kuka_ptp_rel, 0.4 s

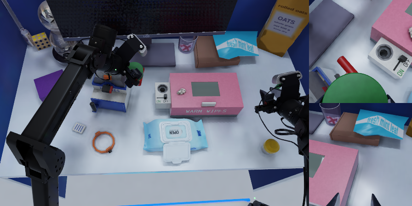R joints -25 70 52 -15 -31 -19, 374 -382 198, 85 15 -50, 17 -99 -1, 33. L joints -21 122 126 -58 18 26, 474 48 199, 36 -51 -78, -82 -57 -1, 62. Camera 7 20 851, 46 -5 -89, -6 -100 2

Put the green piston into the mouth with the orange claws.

R: GRIP(33.5)
L: PTP_REL {A1 5.15, A2 3.05, A3 5.10, A4 -2.70, A5 1.41, A6 2.11}
L: GRIP(49.6)
